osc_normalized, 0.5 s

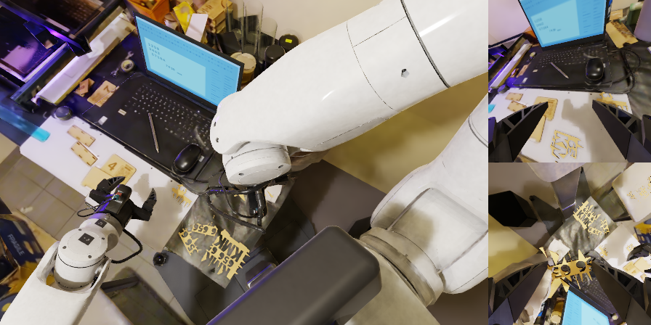R 221 -83 287, -1 0 -100, 43 90 0, 74. L 425 140 120, 54 -47 -69, -81 -52 -27, 88. Camera 113 7 848, 26 -19 -95, -59 -81 0

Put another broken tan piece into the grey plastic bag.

[-0.029, -0.084, 0.133, -0.004, -0.003, -0.153, -0.32, -0.115, 0.081, 0.012, 0.031, -0.065, -0.122, -0.95]
